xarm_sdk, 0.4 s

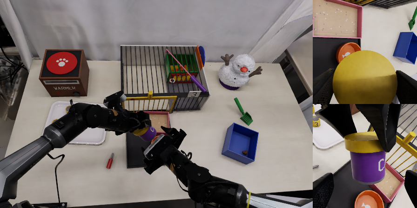R 218 -65 233, 70 41 -59, 66 -69 30, 88. L 271 -14 231, 20 -61 -77, -1 -79 62, 70. Camera 3 3 867, 48 -11 -87, -3 -99 10
right.set_servo_cartesian([217.7, -65.2, 233.3, 152.8, -48.8, 64.9])
right.set_gripper_position(749)
left.set_servo_cartesian([271.3, -13.8, 230.7, 141.3, -9.4, 6.6])
left.set_gripper_position(592)

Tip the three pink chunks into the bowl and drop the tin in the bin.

right.set_servo_cartesian([241.3, -52.0, 215.9, 151.5, -49.2, 67.0])
right.set_gripper_position(753)
left.set_servo_cartesian([271.4, -13.9, 230.7, 141.4, -9.3, 6.5])
left.set_gripper_position(503)
